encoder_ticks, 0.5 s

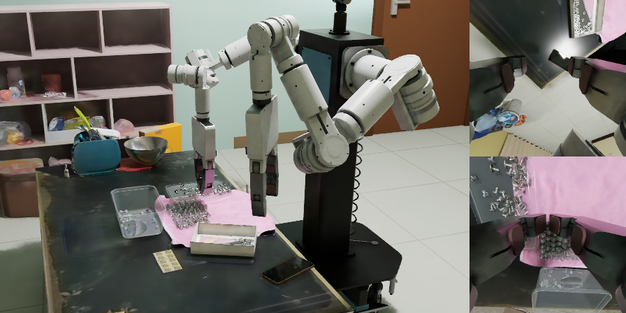R joints -27 79 30 -82 59 108 -124, 439 -168 44, 0 0 -100, 0 100 0, 15. L joints -149 -74 113 -106 -69 148 -23, 445 430 261, -7 -3 -100, -65 -75 7, 102. Camera 986 1676 887, -32 -88 -34, -94 34 0
1745,2945,2394,1119,2718,3282,637,15,355,1210,3335,839,1267,3728,1792,102

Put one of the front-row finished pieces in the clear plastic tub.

1808,2985,2426,1222,2722,3298,579,14,359,1208,3334,834,1264,3729,1787,102
